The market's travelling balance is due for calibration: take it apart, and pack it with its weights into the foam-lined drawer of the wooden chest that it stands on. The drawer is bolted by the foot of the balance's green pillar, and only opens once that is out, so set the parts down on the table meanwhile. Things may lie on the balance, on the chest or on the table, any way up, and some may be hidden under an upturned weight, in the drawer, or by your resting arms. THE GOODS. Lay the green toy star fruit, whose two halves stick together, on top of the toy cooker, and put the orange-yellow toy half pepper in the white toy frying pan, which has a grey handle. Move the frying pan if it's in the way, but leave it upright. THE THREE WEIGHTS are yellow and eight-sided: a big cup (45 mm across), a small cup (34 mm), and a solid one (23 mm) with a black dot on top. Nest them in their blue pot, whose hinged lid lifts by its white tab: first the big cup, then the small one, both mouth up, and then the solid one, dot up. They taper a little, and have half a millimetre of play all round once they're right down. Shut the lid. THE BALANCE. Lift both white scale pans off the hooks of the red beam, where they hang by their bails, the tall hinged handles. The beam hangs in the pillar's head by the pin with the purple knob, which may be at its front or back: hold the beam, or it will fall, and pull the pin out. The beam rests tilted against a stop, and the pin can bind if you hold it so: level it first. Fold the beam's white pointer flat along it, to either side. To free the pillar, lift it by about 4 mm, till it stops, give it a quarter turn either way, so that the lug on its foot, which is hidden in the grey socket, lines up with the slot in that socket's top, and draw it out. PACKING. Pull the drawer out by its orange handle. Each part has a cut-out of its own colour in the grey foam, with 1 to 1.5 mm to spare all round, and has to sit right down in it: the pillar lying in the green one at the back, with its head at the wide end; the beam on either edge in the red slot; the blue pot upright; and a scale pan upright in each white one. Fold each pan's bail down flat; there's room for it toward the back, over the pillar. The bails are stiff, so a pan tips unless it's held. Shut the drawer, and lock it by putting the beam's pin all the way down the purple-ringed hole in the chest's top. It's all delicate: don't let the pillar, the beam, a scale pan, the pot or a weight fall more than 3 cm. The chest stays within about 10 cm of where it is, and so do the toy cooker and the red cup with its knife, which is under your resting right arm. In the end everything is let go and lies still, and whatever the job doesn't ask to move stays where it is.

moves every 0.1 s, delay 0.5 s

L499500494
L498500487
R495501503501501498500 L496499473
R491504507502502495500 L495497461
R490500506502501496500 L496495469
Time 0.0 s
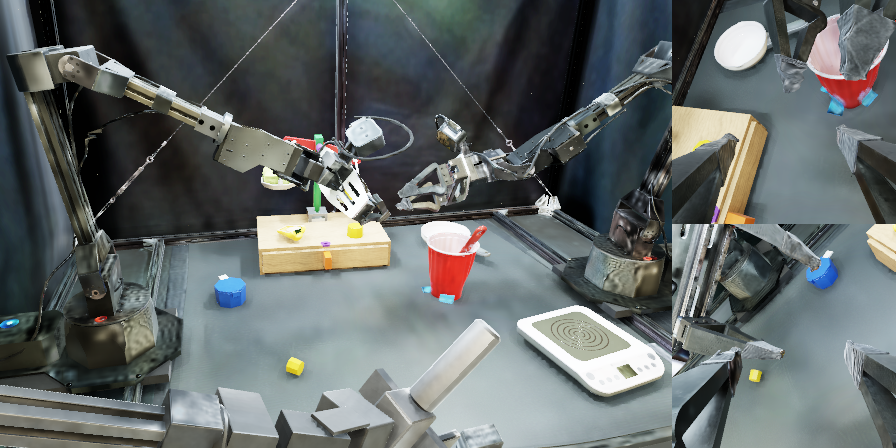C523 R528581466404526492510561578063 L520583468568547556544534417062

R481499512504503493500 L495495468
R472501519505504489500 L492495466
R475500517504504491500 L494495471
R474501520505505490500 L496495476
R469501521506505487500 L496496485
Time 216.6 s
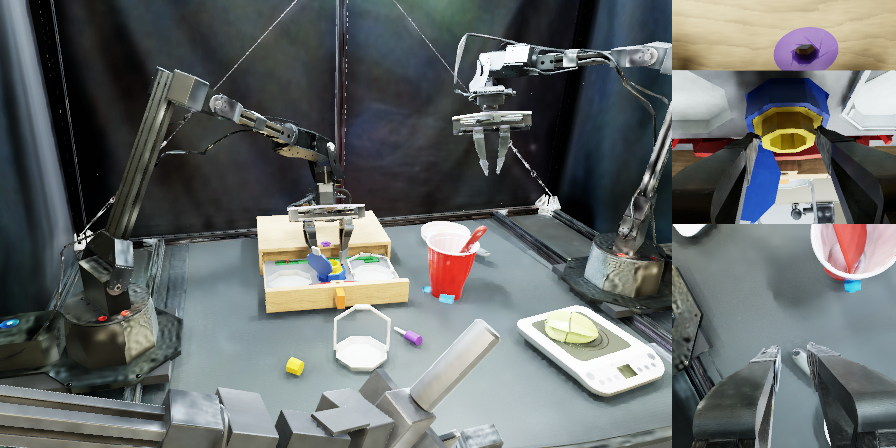C523 R580578497498584446404513523015 L500620477508591459598501521034

hold
hold
hold
hold
hold
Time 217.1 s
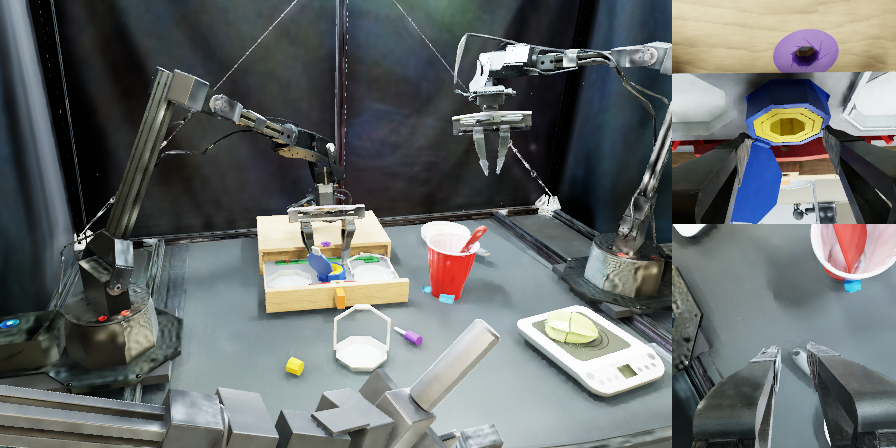C523 R580578497498584446404513523015 L499620477508591458598500520043

L501495502
L501491502
L500480503501498499500
L498470504502496499500
L493458499503491499500
L489451494504486498500
L485458482503483498500
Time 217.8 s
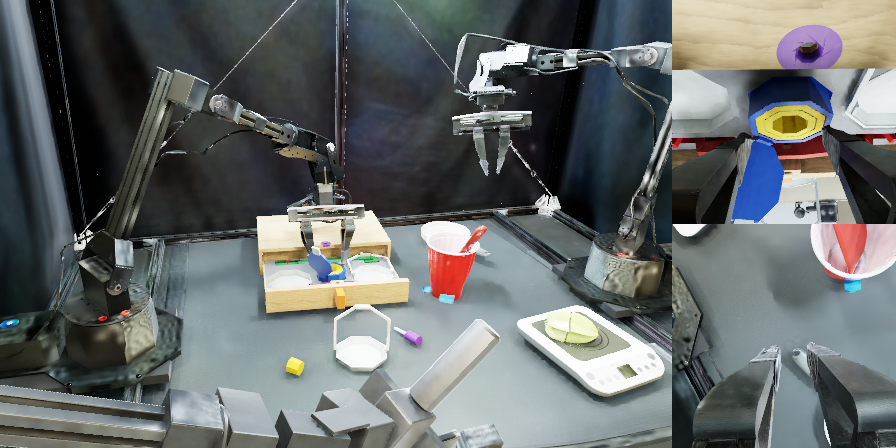C523 R580578497498584446404513523015 L499619477507590458598501519043

L482468473502483499500
L484479473501486499500
L485488469501486499500
L485495463500486500500
L487498460500487499500
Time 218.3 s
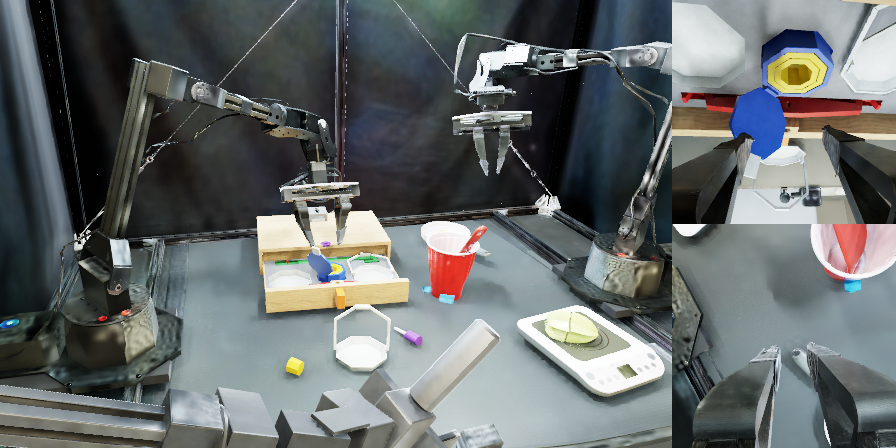C523 R580578497498584446404513523015 L496605475513591462594500533043

L487503458499488499500
L488506458499488499500
L488509458499488500500
L488512457498488500500
L487514458498488499500
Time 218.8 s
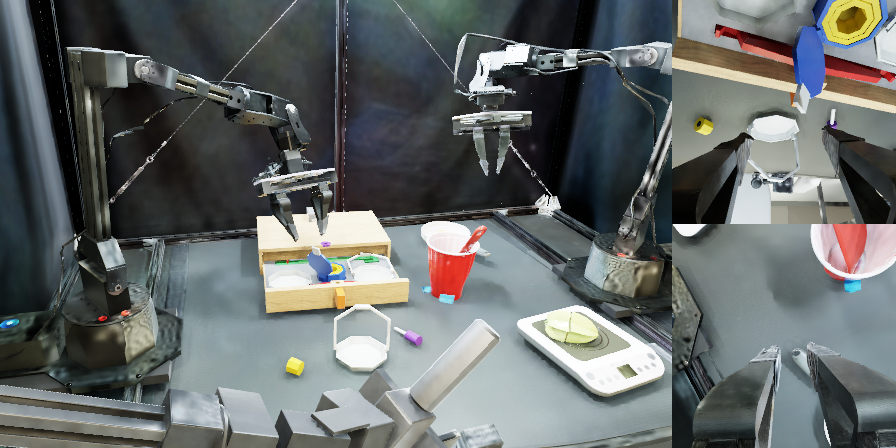C523 R580578497498584446404513523015 L489599461523592467584499554043

L487515459498488499500
L487516459498488499500
L487518459497488499500
L487519460497488499500
L488522461496488500500
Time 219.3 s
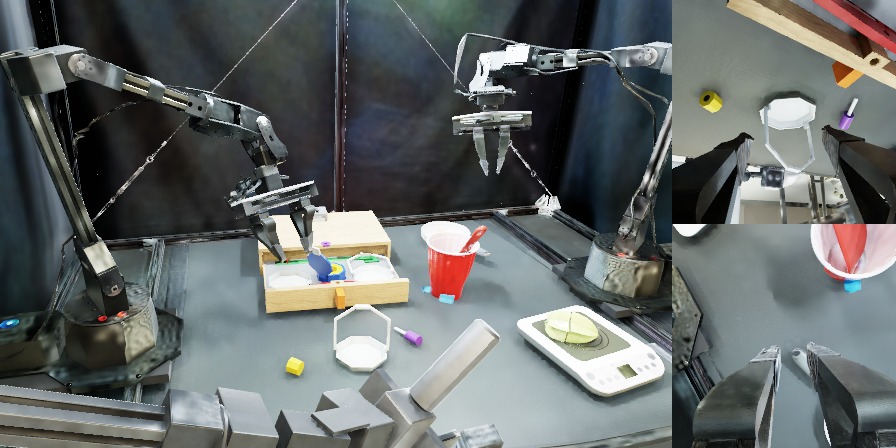C523 R580578497498584446404513523015 L484601444530591471572498569043

L491522465496489500500
L492522470497491500500
L494517479498494500500
L497517486498495501500
L498518489498496501500
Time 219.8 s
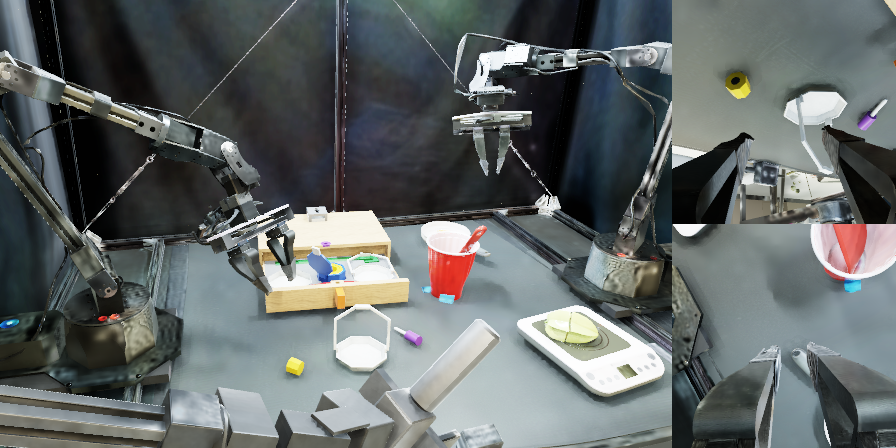C523 R580578497498584446404513523015 L479607428539589476557497582043

L499519489498497502500
L498518490498498503500
L498517492498498503500
L497515494499498503500
L497515495499499503500
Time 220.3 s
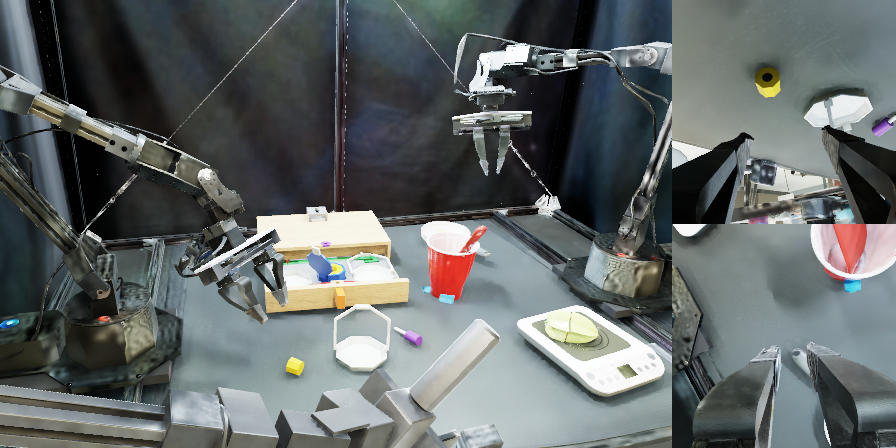C523 R580578497498584446404513523015 L479612419545587478549497587043

L498515495499500503500
L499516496499500504500
L498514496499500503500
L496511497499500503500
L496509498499500503500
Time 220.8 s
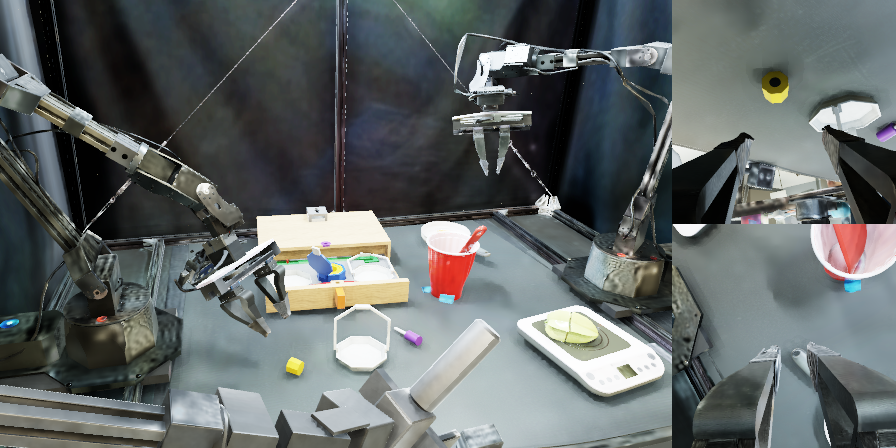C523 R580578497498584446404513523015 L480615417546586478546498589043

L495509497499500504500
L495509497499501504500
L495508498500500503500
L496507498
L497505499
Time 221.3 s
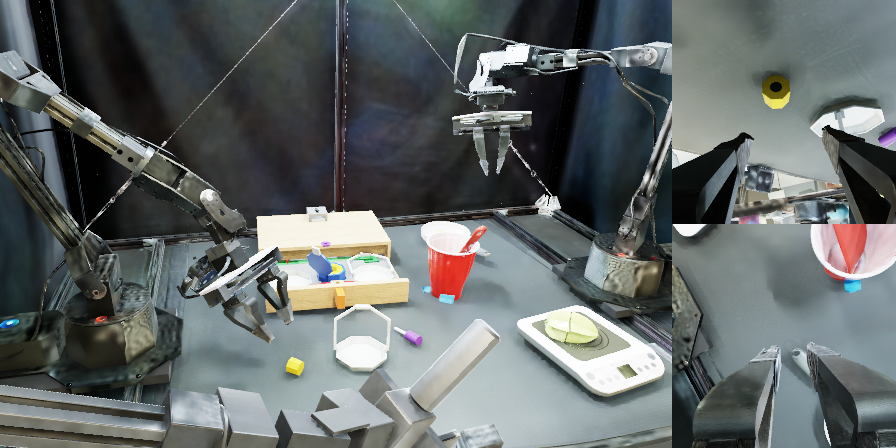C523 R580578497498584446404513523015 L481617416546586478546498589043

L498503499
hold
hold
hold
hold
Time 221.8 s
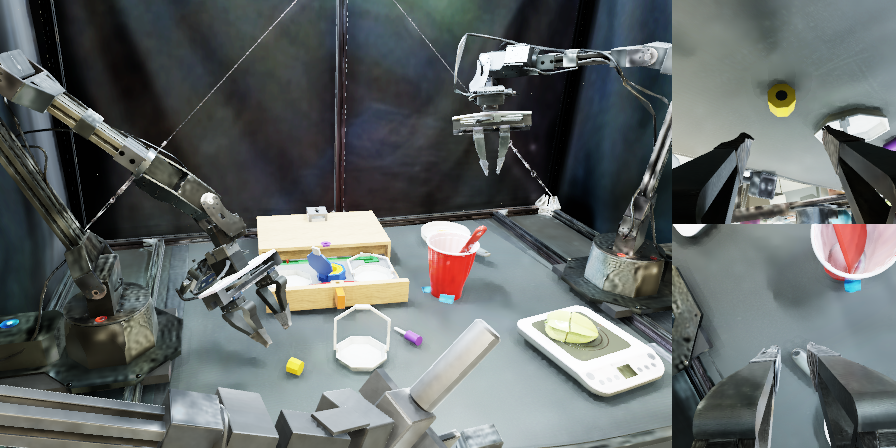C523 R580578497498584446404513523015 L480619416544587478546499589043

L503505499
L506510498
L508515496
L508516495
L508515496
L507511497
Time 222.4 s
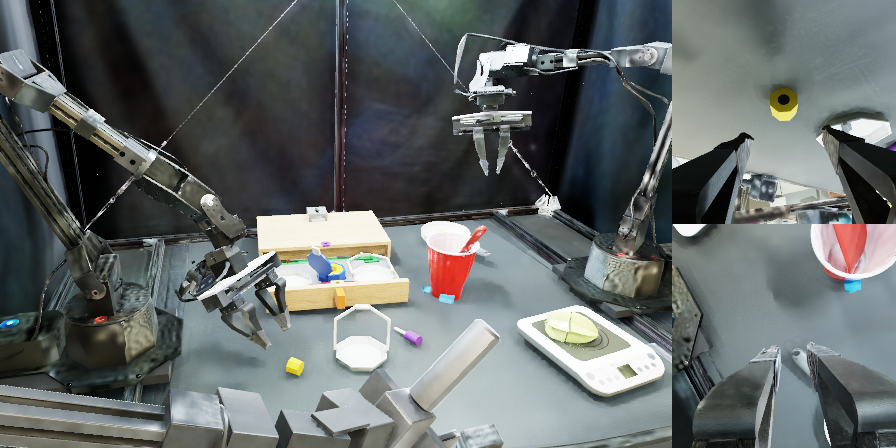C523 R580578497498584446404513523015 L480620416544587478546500589043

L505509497
L505507498
L504507498
L505506498499499500500
L506506498
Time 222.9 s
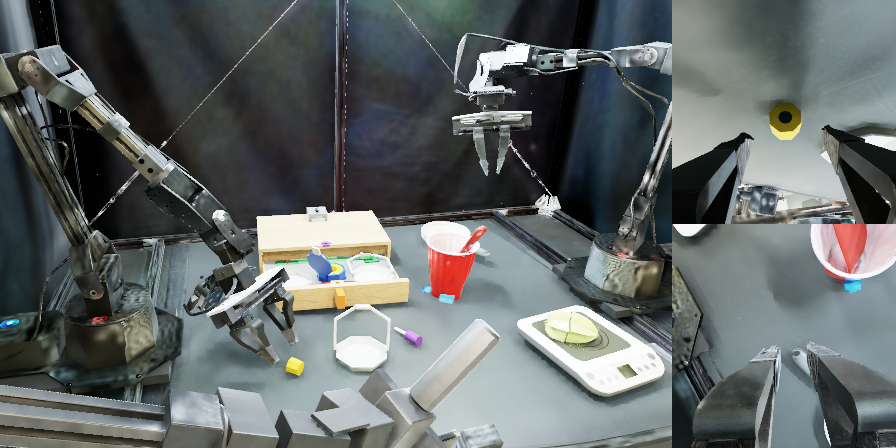C523 R580578497498584446404513523015 L483626414543587478546500589043

L505503499
L505500499
L505498499
L505497500
L505497501
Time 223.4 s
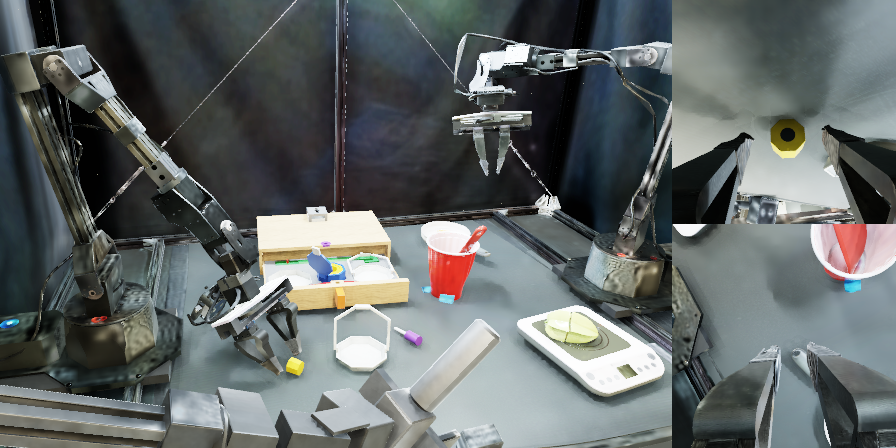C523 R580578497498584446404513523015 L484630413543588477545501589043

L505497501
L504497501
L503498501
hold
hold
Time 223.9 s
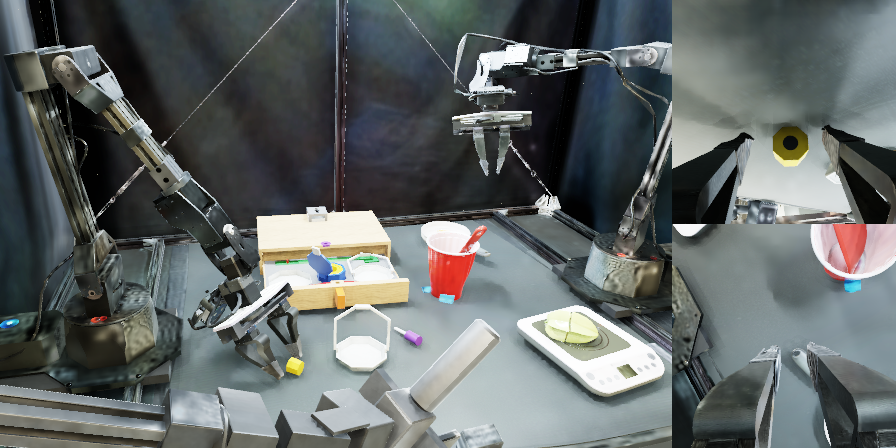C523 R580578497498584446404513523015 L484631413542588477545501589043

hold
hold
hold
L499500500500500500468
L500499500500499499468
